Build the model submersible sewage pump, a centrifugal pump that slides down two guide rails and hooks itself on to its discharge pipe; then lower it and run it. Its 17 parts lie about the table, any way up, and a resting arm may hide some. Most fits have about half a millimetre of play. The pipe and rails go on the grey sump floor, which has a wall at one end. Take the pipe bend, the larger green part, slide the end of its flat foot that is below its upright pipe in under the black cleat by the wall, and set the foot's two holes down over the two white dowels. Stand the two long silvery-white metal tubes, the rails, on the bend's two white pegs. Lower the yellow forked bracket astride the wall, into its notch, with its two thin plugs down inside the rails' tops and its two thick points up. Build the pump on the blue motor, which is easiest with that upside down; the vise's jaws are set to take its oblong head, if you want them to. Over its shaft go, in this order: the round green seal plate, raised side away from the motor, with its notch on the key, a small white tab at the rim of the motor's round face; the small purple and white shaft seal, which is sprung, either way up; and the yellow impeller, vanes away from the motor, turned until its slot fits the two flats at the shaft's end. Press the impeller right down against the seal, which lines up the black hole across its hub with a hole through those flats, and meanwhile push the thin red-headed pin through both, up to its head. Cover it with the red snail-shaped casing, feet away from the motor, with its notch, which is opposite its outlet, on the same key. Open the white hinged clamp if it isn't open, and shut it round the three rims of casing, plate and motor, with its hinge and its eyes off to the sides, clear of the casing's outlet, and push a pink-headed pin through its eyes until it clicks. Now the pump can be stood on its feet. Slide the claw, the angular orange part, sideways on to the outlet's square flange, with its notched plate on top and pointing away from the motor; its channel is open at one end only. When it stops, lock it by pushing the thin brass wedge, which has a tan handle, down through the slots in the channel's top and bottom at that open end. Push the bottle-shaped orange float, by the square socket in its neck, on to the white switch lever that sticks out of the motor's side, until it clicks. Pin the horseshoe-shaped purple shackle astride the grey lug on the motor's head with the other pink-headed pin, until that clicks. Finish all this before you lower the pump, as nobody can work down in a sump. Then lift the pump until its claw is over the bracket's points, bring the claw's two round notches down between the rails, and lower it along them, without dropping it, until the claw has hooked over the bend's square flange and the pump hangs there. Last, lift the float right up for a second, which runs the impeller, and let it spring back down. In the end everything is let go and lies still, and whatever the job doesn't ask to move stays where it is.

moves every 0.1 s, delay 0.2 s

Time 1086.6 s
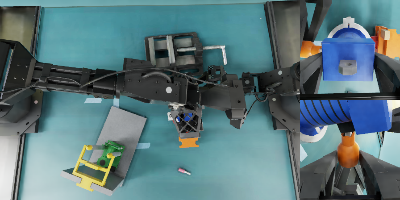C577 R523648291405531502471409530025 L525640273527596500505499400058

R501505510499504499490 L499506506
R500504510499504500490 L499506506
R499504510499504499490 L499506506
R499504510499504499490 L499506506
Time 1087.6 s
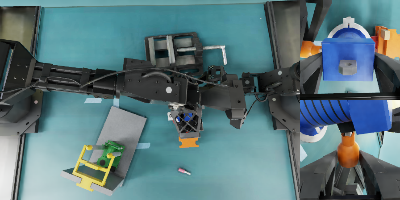C577 R523648291405531502471409530025 L525640273527596500505499400058

R500503510499504499490 L499506506
R500503511499504500490 L499506506
R500503511499504500490 L499506506
R500503511500504499490 L499506506
R500503511500504499490 L499506506
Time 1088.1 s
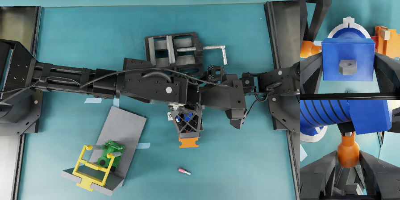C577 R523648291405531502471409530025 L525640273527596500505499400058

R500503510499504499490 L499506506
R500503510499504499490 L499506506
R500503510500503499490 L499506506
R500503508500503499490 L499506506
R500502508499503500490 L499506506
R500502507 L499506505
R501501507 L499506505
R500501505 L499506505
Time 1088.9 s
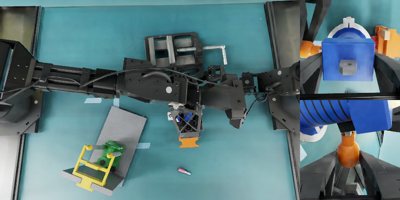C577 R523648291405530502472409530025 L525640273527596500506498400058

L499506505
L499506505
L499506505
L499506505
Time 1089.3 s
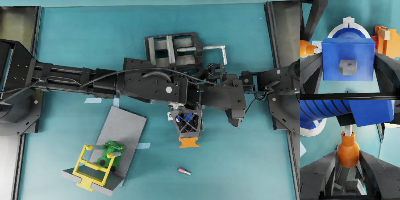C577 R523649293405531504472409531025 L525640273527596500506498400058

R500498498 L499506505
R500497497 L499506505
R499496495501499500490 L499506505
R498495493 L499506505
R498497491501498501490 L499506505
R497496489501497502490 L499506505
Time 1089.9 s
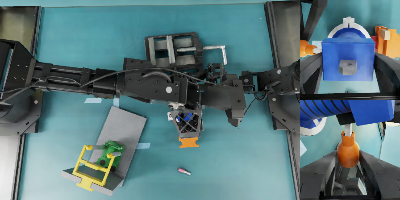C577 R523649293405532505471410531025 L525640273527596500506498400058

R498497489501497502490 L499506505
R498497488501496502490 L499506505
R499497487501496502490 L499506505
R500497487501496501490 L499506505
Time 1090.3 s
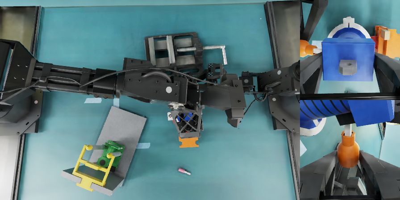C577 R523649293405532506471410532025 L525640273527596500506498400058

R501496488501496501490 L499506505
R501495488501496501490 L499506505
R500494489501496501490 L499506505
R500494489501496501490 L499506505
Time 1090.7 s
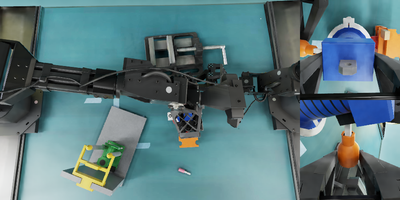C577 R523649293405532506472410532025 L525640273527596500506498400058

R499494489501496502490 L499506505
R499494489501496502490 L499506505
R499495489501496502490 L499506505
R498495488501496502490 L499506505
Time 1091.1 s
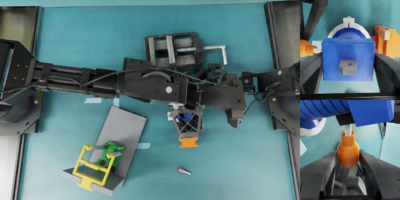C577 R523649293406532506471410532025 L525640273527596500506498400058

R499496488501496502490 L499506505
R499496489501496502490 L499506505
R499496489501496502490 L499506505
R499497489501496502490 L499506505
R499497489501496502490 L499506505
R499497489501496501490 L499506505
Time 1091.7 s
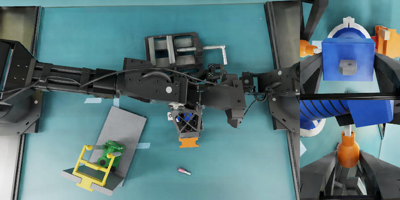C577 R523649293405532507472409532025 L525640273527596500506498400058

R499498490500496501490 L499506506
R500499492500497500490 L499506508
R500498493 L499506509
R499498495 L499506509
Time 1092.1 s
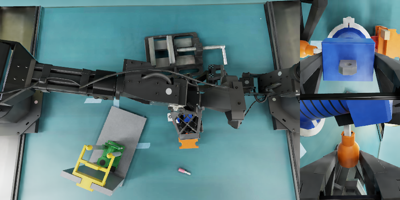C577 R523649292405531505472409531025 L525640272527596500505498400058

L499506509
L499506509
L499506509
R500500502 L499505509
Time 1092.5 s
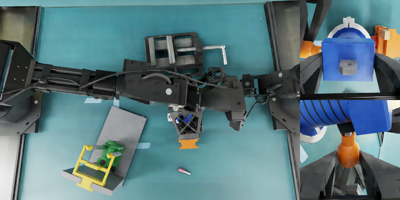C577 R523648290405531503471409530025 L525640272527596500505498400058

R500500502 L499505509
L500505509
L500505509
L499506509
L499506509
L499506509
R500500503 L499505509
R500500504 L499505509
R501500506500502500490 L500505509
R502501507 L499505509
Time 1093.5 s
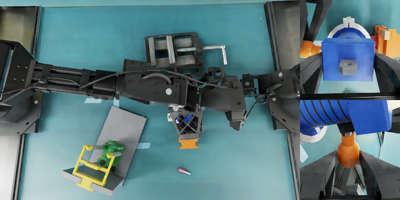C577 R523648290405531502471409530025 L525640272527596500505498400058

R502502507 L499506509
R503504507500503499490 L499506509
R502505507500503499490 L499505509
R502506506500503499490 L499505509
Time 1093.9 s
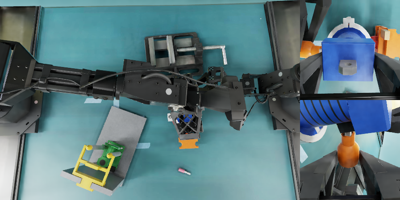C577 R523648290405531502471409530025 L525640272527596500505498400058

R501506506500503499490 L500505509
R500505506 L500505509
R500504506 L499506509
R499503506 L499506509
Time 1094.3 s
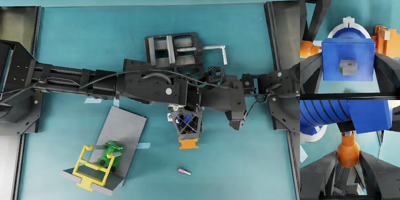C577 R523648290405530503472409530025 L525640272527596500505498400058

R500502507 L499506509
R501501507 L500505509
R501501507 L500505509
R501502506 L499506508
R501502506 L499506508
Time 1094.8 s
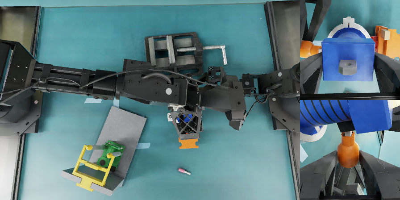C577 R523648290405531503471409530025 L525640272527596500505498400058

R501503506 L499506508
R501503506 L500505509
R501503505 L500505508
R501503505 L499506508
R501503505 L499506508
R501503505 L499506508
R501503505 L500505508
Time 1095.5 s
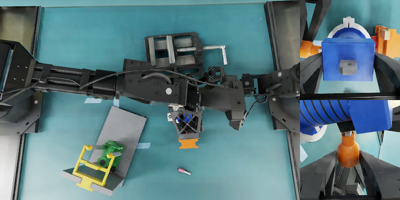C577 R523648290405531503472409530025 L525640272527596500505498400058

R501502504 L500505508
R501502504 L499506508
R501502503 L499506507
R501502503 L499506507
R501501502 L499505506
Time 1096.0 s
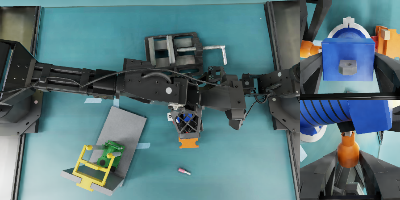C577 R523648291405530504472409530025 L525640272527596500506498400058

R501502502 L499505506
R501502502 L499506506
R501502501 L499506506
L499506505
L499506505
L499506505
L499506505
L499506505
L499506505
R500501500 L499506505
R500500500 L499506505
L499506505
L499506505
L499506505
L499506504
L499506504
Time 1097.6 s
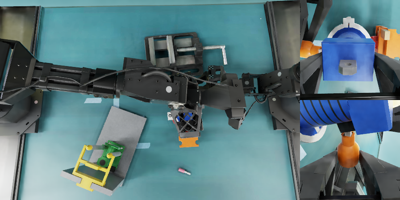C577 R523648291405531504472409530025 L525640273527596500506498400058

L499505504
L499505504
L499506504
L499506504
L499506504
L499506504
L499506504
L499506504
R500500498500499500490 L499506505
R499500497500498500490 L499506506502500502490
R499500496500497499490 L499506507
R499498495499497499490 L499506508
R499499493499496499490 L499506508
R499498492499496499490 L499506509
R499498491499495499490 L499506510
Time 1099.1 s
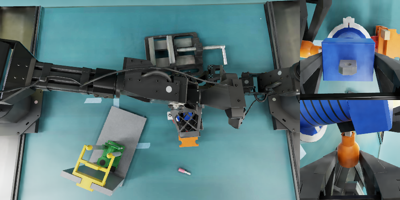C577 R522648292405531503471409530025 L524640273527596500506499400058

R499498490499495499490 L499506511502499502490
R499498490499496500490 L499506512502499502490
R499497491499496500490 L499506513502498502490
R499497491499496500490 L499506513502498502490
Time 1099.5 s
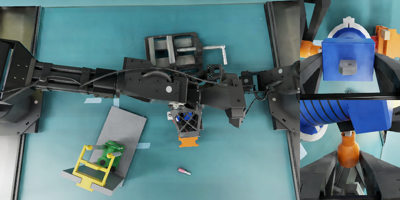C577 R522648292406533502469410530025 L524640273527596500506499400058

R499497490499496501490 L499506513502499502490
R499498491500497501490 L499506513502499502490
R499498492 L499506513502498502490
R499498492 L499506513502498502490
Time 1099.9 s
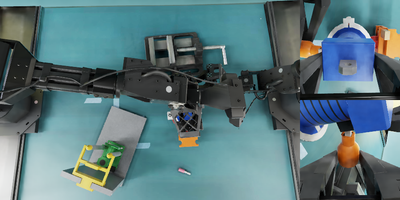C577 R522649292406534501468410530025 L524640273527596500506499400058

R499498492 L499506513502499502490
R499498493 L499506513502499502490
R500499495 L499506513502498502490
R500499495 L499506513502498502490
R500499495 L499506513502499502490
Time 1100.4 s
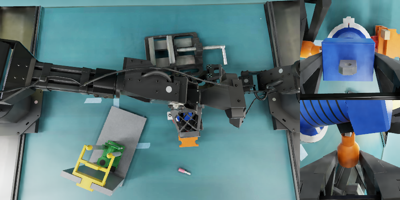C577 R522648291406533501468410530025 L524640273526596500506499400058

R500499496 L499506513502499502490
R500499496 L499506513502498502490
R500499496 L499506513502498502490
R500499496 L499506513502499502490
R500499496 L499506513502499502490
R500499496 L499506513502498502490
R500499496 L499506513502498502490
R500499496 L499506513502499502490
R500499495 L499506513502499502490
R500498494 L499506514502498502490
R499498493500497501490 L499506514502498502490
R499497492501497501490 L499506515503498502490
R499497491501496501490 L499506515503498502490
R499497490500496501490 L500506517502498502490
R499497491500497501490 L500506517502498502490
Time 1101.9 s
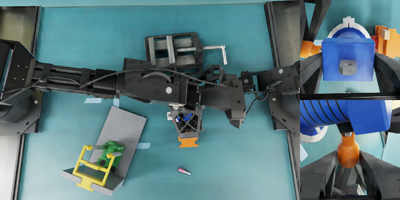C577 R522648291406533500468410530025 L524640273526596501505499400058

R499497491500497501490 L500507518502498502490
R499497491500497501490 L500506518502498501490
R499497491501497501490 L500506518502498501490
R499497491501497501490 L500507518502498502490
R499497491500497501490 L500506518502498501490
R499497491500497501490 L500506518502497501490
R499497491500496501490 L500506518502498501490
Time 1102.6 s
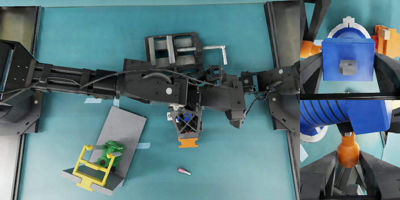C577 R522648291406533500468410530025 L524640272526597501505499400058

R499497491500496501490 L500506518502498501490
R499497492500497501490 L500506518502498501490
R499497493 L500506519502497502490
R499497493 L500506519502497502490
R499497492500497501490 L500506519502497501490
